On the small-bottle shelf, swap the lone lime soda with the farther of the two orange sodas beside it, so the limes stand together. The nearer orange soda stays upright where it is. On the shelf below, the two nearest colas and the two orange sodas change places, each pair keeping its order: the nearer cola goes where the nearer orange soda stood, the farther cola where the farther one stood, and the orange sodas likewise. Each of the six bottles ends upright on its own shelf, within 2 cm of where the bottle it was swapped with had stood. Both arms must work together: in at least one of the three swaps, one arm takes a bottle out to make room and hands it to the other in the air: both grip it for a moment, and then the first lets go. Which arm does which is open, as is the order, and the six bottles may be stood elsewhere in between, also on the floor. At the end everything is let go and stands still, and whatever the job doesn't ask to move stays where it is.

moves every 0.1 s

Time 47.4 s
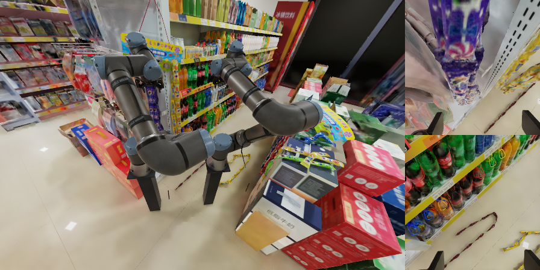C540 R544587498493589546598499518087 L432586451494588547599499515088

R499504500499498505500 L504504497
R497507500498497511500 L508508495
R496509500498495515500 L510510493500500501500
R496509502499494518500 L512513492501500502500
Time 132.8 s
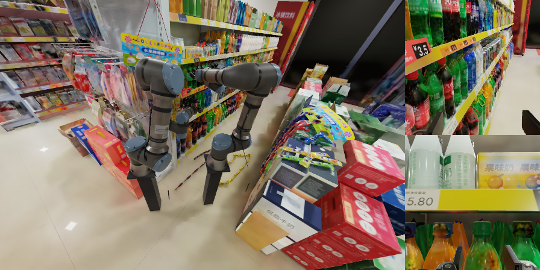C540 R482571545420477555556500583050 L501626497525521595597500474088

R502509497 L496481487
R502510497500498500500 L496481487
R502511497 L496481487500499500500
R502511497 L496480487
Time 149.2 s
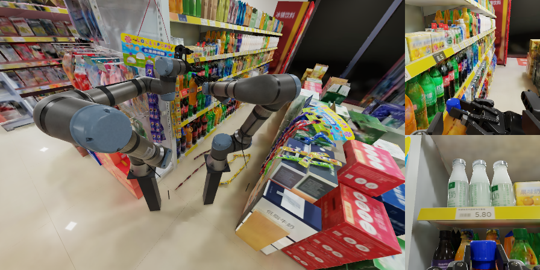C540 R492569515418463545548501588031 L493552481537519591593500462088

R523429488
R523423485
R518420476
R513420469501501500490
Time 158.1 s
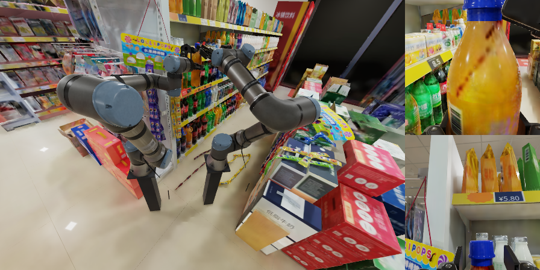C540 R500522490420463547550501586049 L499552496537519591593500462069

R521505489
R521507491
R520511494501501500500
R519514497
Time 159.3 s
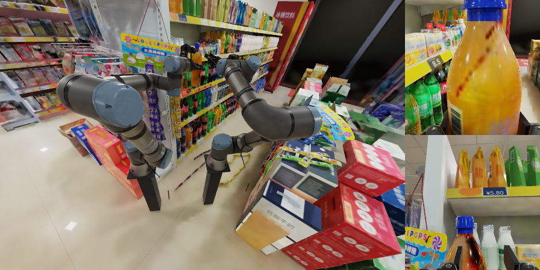C540 R513532489422462549553501585049 L499552496537519591593500462069

R515520502
R514521503501502500500
R514521503
R513521503
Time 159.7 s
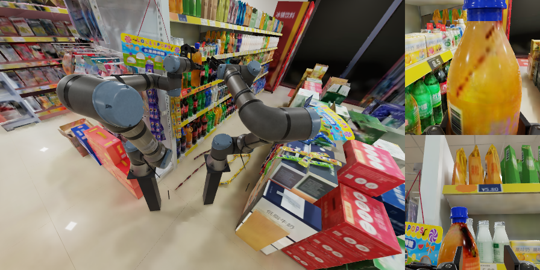C540 R517537490423461550554500584049 L499552496537519591593500462069

R511522505
R509522506
R507523508
R506523508
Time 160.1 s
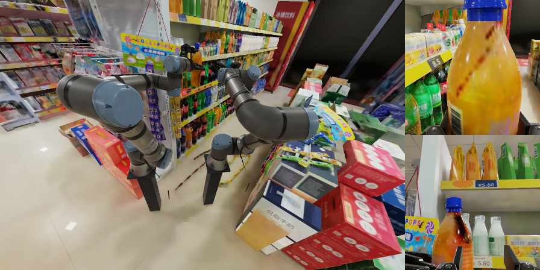C540 R519542491423461551555500584049 L499552496537519591593500462069

R505524509500501500500
R505523509
R502523509
R500523510
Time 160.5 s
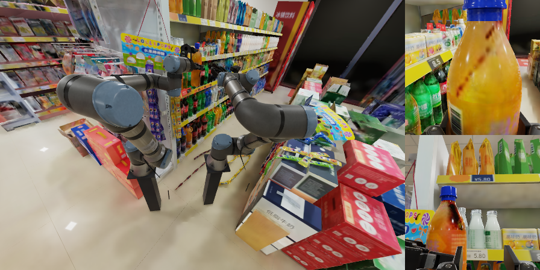C540 R520547494423461551556500583049 L499552496537519591593500462069

R497522511
R496522512500499500500
R495522512
R494522512
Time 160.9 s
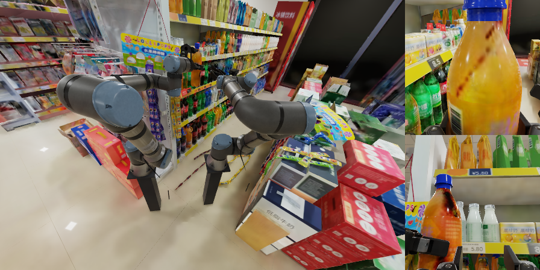C540 R520552497423461551555500583049 L499552496537519591593500462069

R494522512
R494521512500498500500
R493521512
R493521512
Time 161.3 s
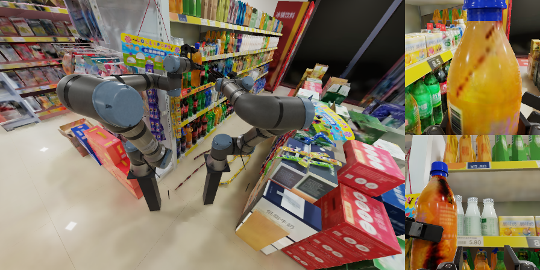C540 R518557500423461550555500584049 L499552496537519591593500462069

R492521512
R492521512500498500500
R492521513
R492521513
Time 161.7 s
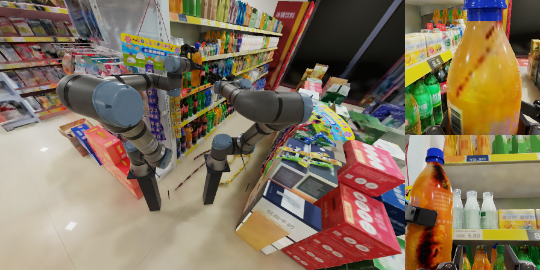C540 R516562503422461549553500585049 L499552496537519591593500462069

R492521513
R493521512500498500500
R492521512
R491521511
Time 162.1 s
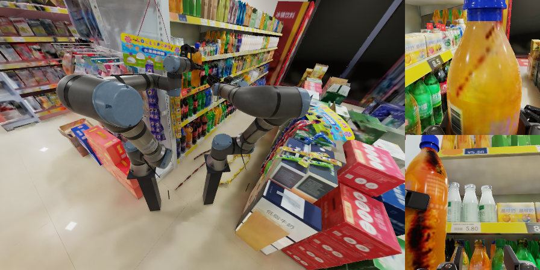C540 R515567506422461548552500585049 L499552496537519591593500462069

R490521510
R490521509500498499500
R490521510
R490521510
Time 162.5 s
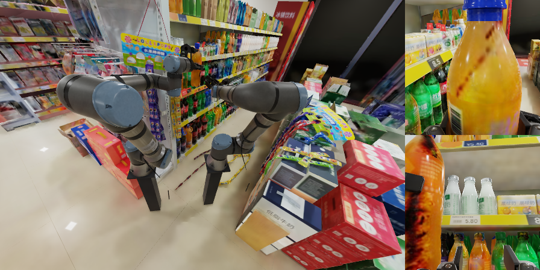C540 R512572509421461548551501586049 L499552496537519591593500462069

R490521509500498500500
R490521509
R489521508
R488521507500498500500
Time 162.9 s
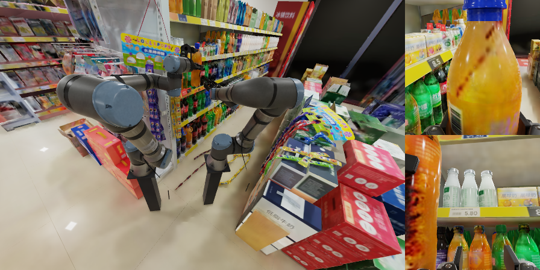C540 R510576511420461546550501586049 L499552496537519591593500462069

R487521506
R486521505
R486521505501498500500
R486521505
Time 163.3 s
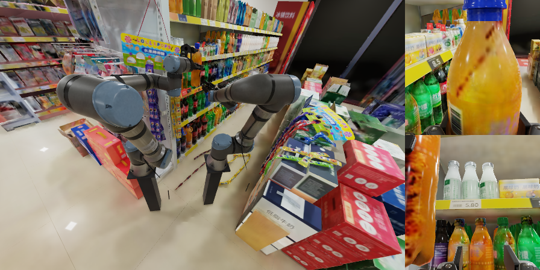C540 R507581513420461545549501587049 L499552496537519591593500462069

R486521505500498500500
R486520504
R486520504500498499500
R486520503
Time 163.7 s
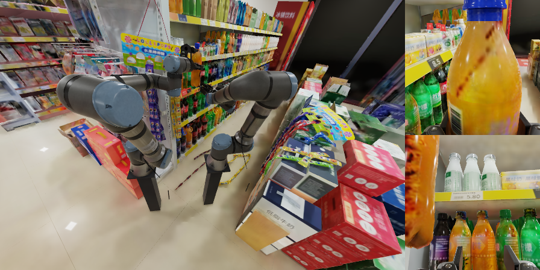C540 R503586514419461544548500588049 L499552496537519591593500462069

R485520503500498499500
R485520502
R485521502500498500500
R485521502
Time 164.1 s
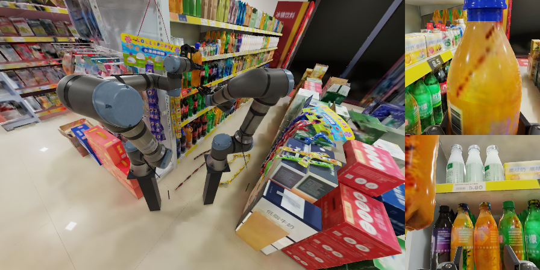C540 R500591515418462543546500589049 L499552496537519591593500462069

R485521502500498500500
R485520502
R485520502500498500500
R484520502
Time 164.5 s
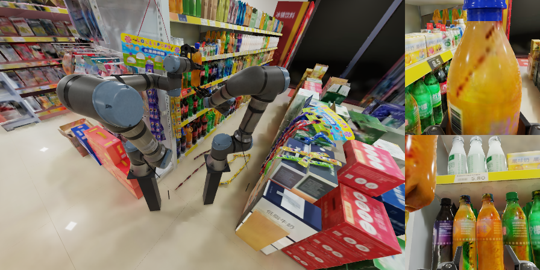C540 R496596515418461542545501589049 L499552496537519591593500462069

R484520502500498500500
R484520502
R485520502500498499500
R485520502500498499500
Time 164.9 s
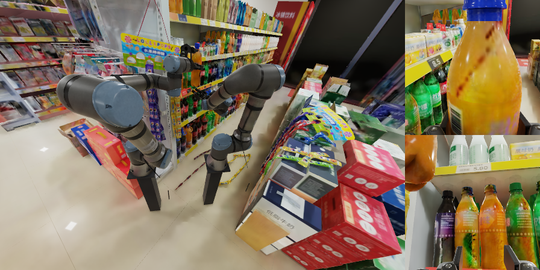C540 R492600516417462541544501590049 L499552496537519591593500462069

R485520502
R485520502501498500500
R485520502501498500500
R485520502
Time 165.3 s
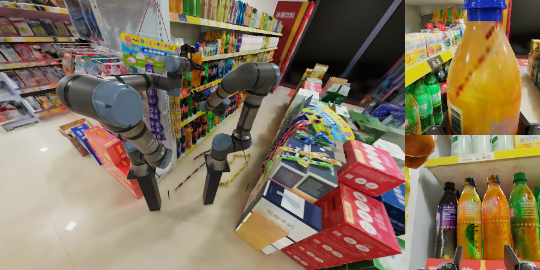C540 R489605517416462539542500591049 L499552496537519591593500462069

R485521502500498500500
R485521502
R485521502500498500500
R485520502
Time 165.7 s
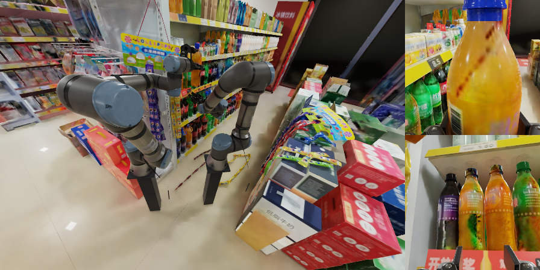C540 R485610518416462538541500591049 L499552496537519591593500462069

R485520502500498499500
R485520501
R485520502500498499500
R484519502
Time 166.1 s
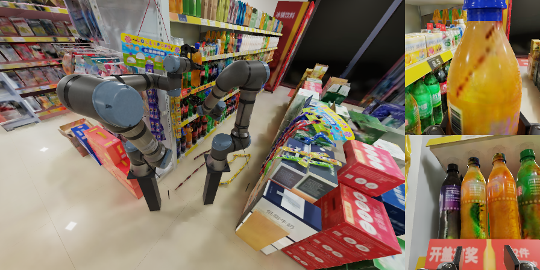C540 R482615518415462537540500592049 L499552496537519591593500462069

R484519502500498500500
R484519502
R485519502500498500500
R485519502501498500500
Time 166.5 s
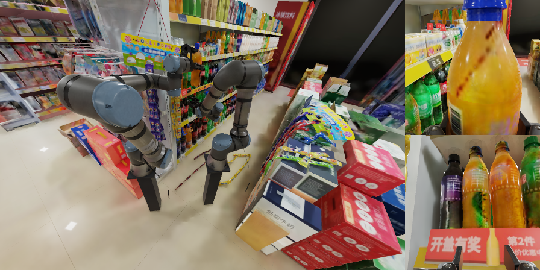C540 R478619519414462536538501592049 L499552496537519591593500462069

R485519503501497500500
R485519503
R484518502
R483518501500497500500
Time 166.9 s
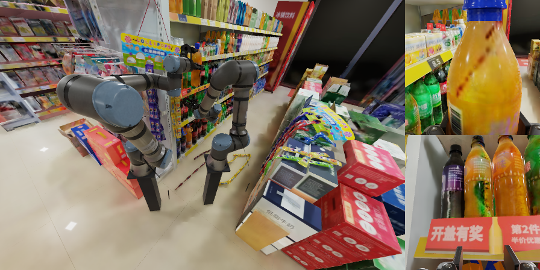C540 R474624520414462534536500593049 L499552496537519591593500462069

R482517501500497500500
R482517501500497500500
R481517501500496500500
R481517501500496500500
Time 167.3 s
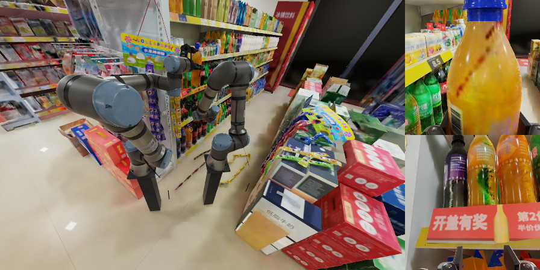C540 R470628520413462532534500594049 L499552496537519591593500462069

R481517501500496500500
R481516500500496500500
R480514499500495500500
R479512498500495500500
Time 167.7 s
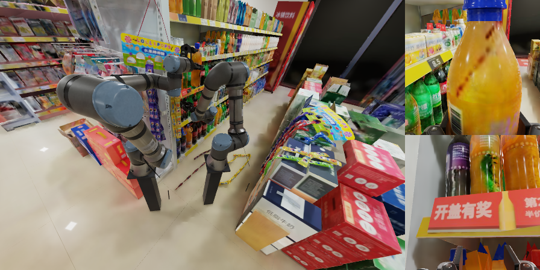C540 R465632520412462529531501595049 L499552496537519591593500462069

R478510497500494500500
R477508497500493500500
R476507496500493500500
R477507496500493500500
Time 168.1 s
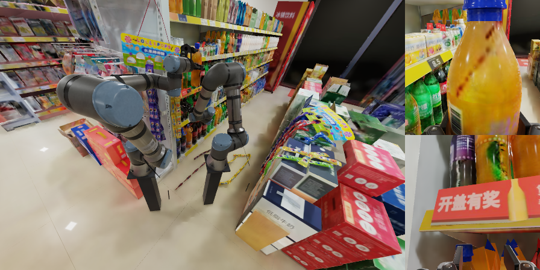C540 R460634520411462524526501597049 L499552496537519591593500462069

R482505497501494500500
R483504497501495500500
R484503497501495500500
R485503496500495500500
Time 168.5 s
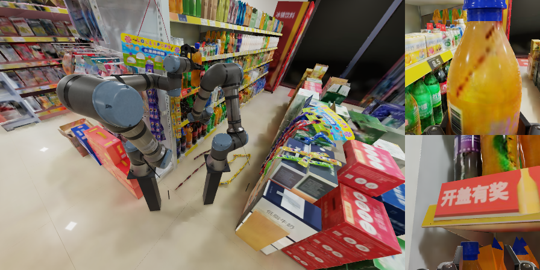C540 R456635519410462520522500598049 L499552496537519591593500462069

R485502496500495500500
R486502496500495500500
R486501497500496500500
R487501497500496500500
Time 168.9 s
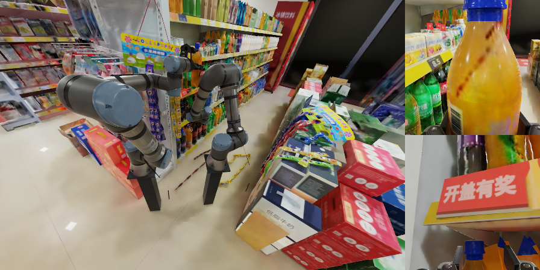C540 R452636519409462517518501598049 L499552496537519591593500462069

R490501498
R491501498
R492501498
R492501498
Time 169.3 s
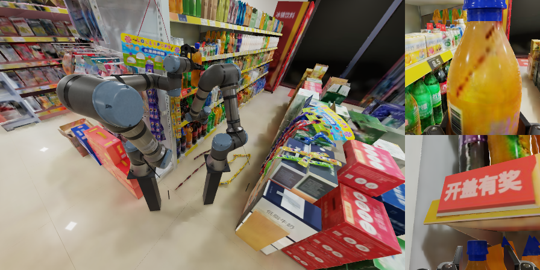C540 R450636518409462515516501599049 L499552496537519591593500462069

R493501498
R493500499
R494500499
R494500499
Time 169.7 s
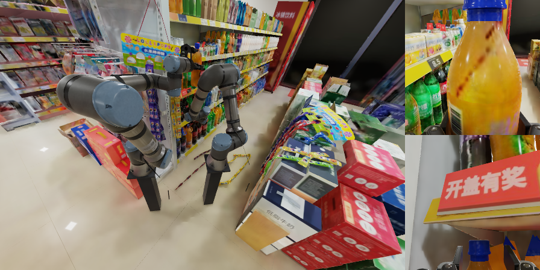C540 R448636518409462515516501599049 L499552496537519591593500462069

R495500499
R495500499
R495501499
R496501499
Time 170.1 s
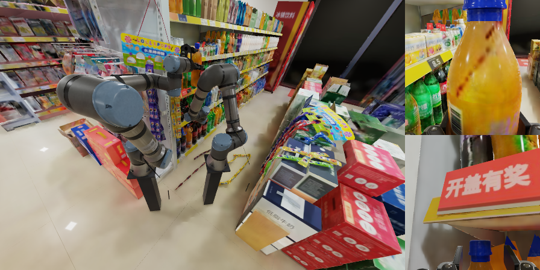C540 R447636518409462515516501599049 L499552496537519591593500462069

R496501499
R496500499
R496500499
R495500499
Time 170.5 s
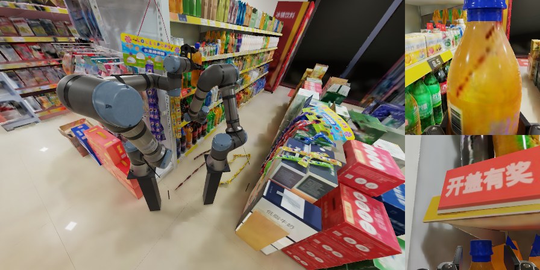C540 R446636518409462515516501599049 L499552496537519591593500462069

R495500499
R495500499
R496500499
R497500499
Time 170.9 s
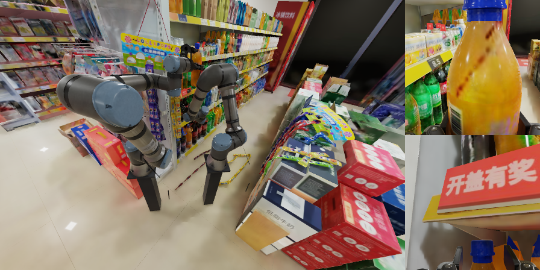C540 R445636518409462515516501599049 L499552496537519591593500462069

hold
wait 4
R495500501500502500500
R489500503500506500500
R484500505500509500500
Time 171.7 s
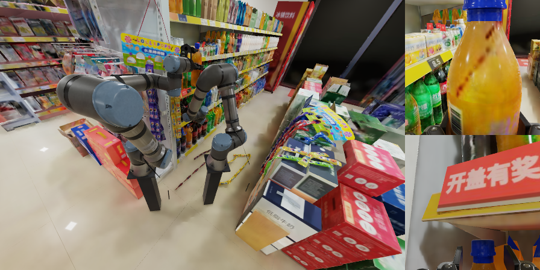C540 R444636518409462516517501598049 L499552496537519591593500462069

R484500504500508500500
R485499504500508499500
R487499503500508499500
R489499503500506500500
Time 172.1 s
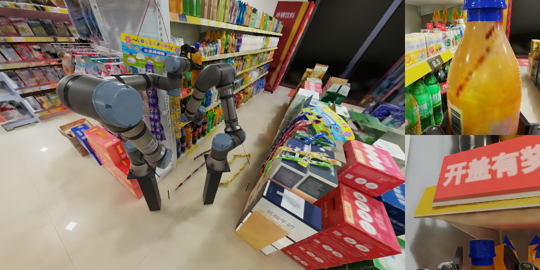C540 R440636519410463523524501597049 L499552496537519591593500462069

R492499502500505500500
R495499501500503500460
R497499500500502500460
R499499500500501500460
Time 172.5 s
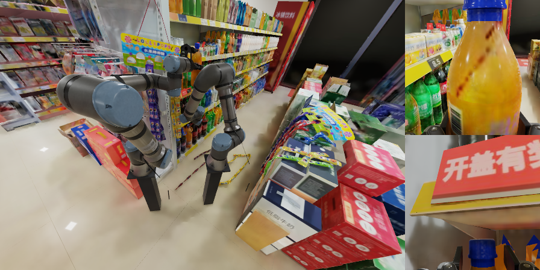C540 R438636519411463526527501596045 L499552496537519591593500462069

hold
R500499500500500500460
R500499500500500500467
R500499500500500500468
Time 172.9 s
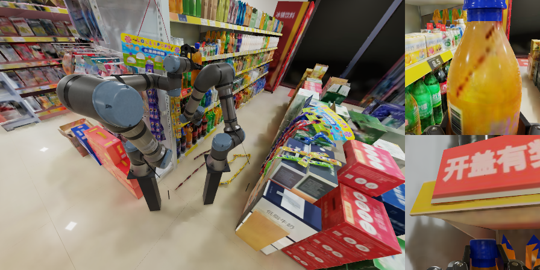C540 R438636519411463526528501596032 L499552496537519591593500462069

R500499500500500500468
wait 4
R501494500
R502490500
R508490502500502500490
R514493503500504500490
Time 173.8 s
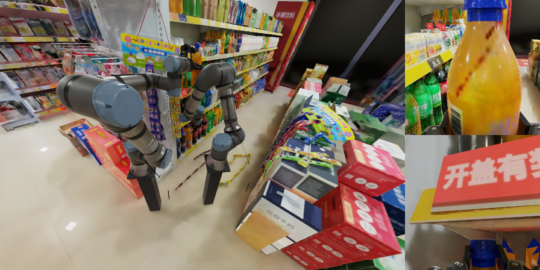C540 R439634519411463526528501596032 L499552496537519591593500462069

R519496504500505500490
R521498505500506500490
R522499507500507500490
R522499509501507500490
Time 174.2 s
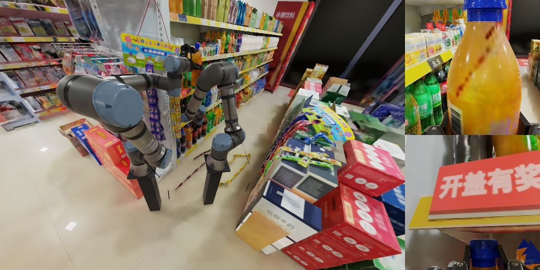C540 R443634520412463530533501595032 L499552496537519591593500462069

R517499508501506500490
R515500510500506500490
R513500511500506500490
R512500512500506500490
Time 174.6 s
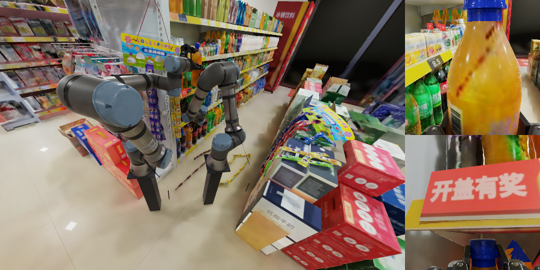C540 R447633523414463535537500593032 L499552496537519591593500462069

R511500513500506500490
R510500512500506500490
R510501512500505500490
R508501509500504500490
